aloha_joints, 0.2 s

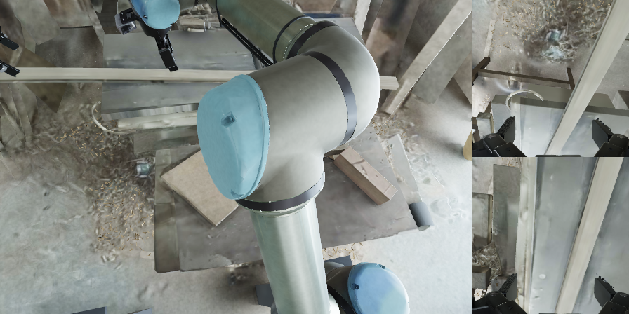R joints 108 -50 64 -103 -102 104, 687 5 177, 5 -19 -98, 100 9 3, 88. L joints 98 -52 73 -109 -120 92, 712 404 179, 5 -49 -87, 99 12 -1, 88. Camera 66 1 799, 41 -17 -90, -19 -98 10
[1.706, -0.916, 1.270, -1.904, -2.096, 1.610, 1.00, 1.888, -0.864, 1.109, -1.801, -1.772, 1.820, 1.00]

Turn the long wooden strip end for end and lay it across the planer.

[1.704, -0.873, 1.218, -1.875, -2.095, 1.651, 1.00, 1.896, -0.816, 1.046, -1.770, -1.764, 1.862, 1.00]
